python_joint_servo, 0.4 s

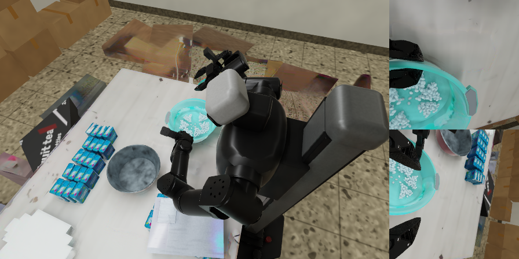R joints 11 -23 -43 -137 24 69 87, 363 -451 330, 70 26 -67, 34 -94 0, 92. L joints -44 0 -87 -68 108 3 40, 388 -245 59, 36 -50 -79, -11 -86 49, 10. Camera 51 429 1182, 19 -55 -81, -94 -33 0
right.servo_j([0.195, -0.410, -0.745, -2.400, 0.416, 1.203, 1.524])
right.gripper.move(0.092)
left.servo_j([-0.767, -0.001, -1.526, -1.180, 1.892, 0.050, 0.703])
left.gripper.move(0.010)

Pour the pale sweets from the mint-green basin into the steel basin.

left.servo_j([-0.809, 0.036, -1.503, -1.278, 1.926, 0.071, 0.791])
left.gripper.move(0.000)
